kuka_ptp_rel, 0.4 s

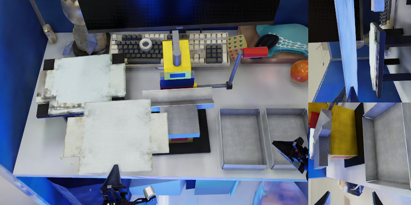R joints -20 85 49 -14 -57 26, 368 -279 152, 61 66 -44, -6 -52 -85, 42. L joints -52 76 18 62 -52 95, 306 147 203, 100 0 0, 0 1 -100, 2. Camera 3 3 1011, 52 5 -85, -2 -100 -7

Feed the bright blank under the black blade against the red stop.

R: PTP_REL {A1 7.90, A2 0.27, A3 -20.95, A4 60.18, A5 -1.85, A6 48.25}
R: GRIP(48.0)
L: PTP_REL {A1 -10.99, A2 18.83, A3 17.53, A4 3.27, A5 -10.41, A6 1.69}
L: GRIP(0.0)
